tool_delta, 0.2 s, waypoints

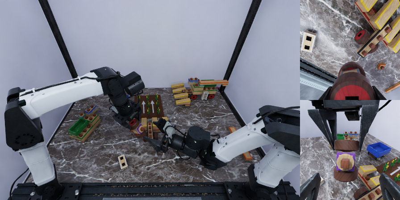R -1 465 351, -88 -2 48, 48 -14 87, 75. L -78 462 384, 23 97 5, 62 -19 76, 51. Camera 660, -1 65 76, 100 1 0

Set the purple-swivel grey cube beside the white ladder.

R500500500500500500501 L505502488495503498459
